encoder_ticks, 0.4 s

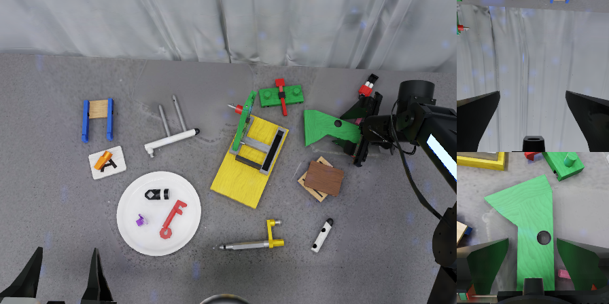R joints -13 146 106 -33 -32 102, 526 -276 24, 32 46 -83, 91 -39 13, 63. L joints -3 1 0 -3 0 -3, 245 241 250, 99 -4 -11, 4 100 -4, 83. Camera 235 0 768, 31 -1 -95, -2 -100 0
1902,3706,3249,1668,1682,3213,63,2019,2063,2051,2011,2048,2019,83

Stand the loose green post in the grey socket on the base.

1908,3716,3253,1682,1686,3219,63,2019,2063,2051,2011,2048,2019,83
